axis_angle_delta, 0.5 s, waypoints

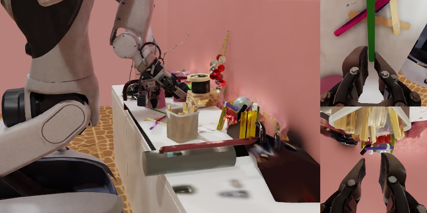R 388 -171 153, 71 -20 -67, 26 96 -1, 20. L 338 91 36, 9 -26 -96, -94 -35 1, 8. Camera 49 -1295 466, 22 93 -29, 97 -23 0

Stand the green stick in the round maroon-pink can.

right position: 0.0 0.1 1.8; rotation: 0.43 0.90 -0.04 2.6; gripper: 2.1
left position: 0.1 -0.3 1.4; rotation: -0.93 -0.34 -0.16 0.5; gripper: 0.3
